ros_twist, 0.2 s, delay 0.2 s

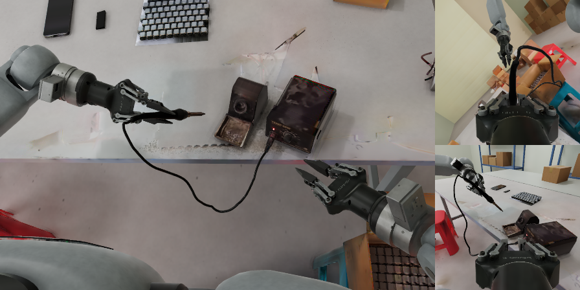R 314 -287 167, 63 63 -46, 70 -71 0, 21. L 417 -18 174, -25 -94 -21, -64 33 -69, 19. Camera 8 -219 856, 45 13 -88, 6 -99 -11

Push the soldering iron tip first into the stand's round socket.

right_twist: {linear: {x: 0.000, y: 0.000, z: 0.000}, angular: {x: 0.00, y: 0.00, z: 0.00}}
right_gripper: {position: 0.022}
left_twist: {linear: {x: 0.005, y: 0.002, z: 0.001}, angular: {x: -0.01, y: -0.06, z: -0.01}}
left_gripper: {position: 0.000}
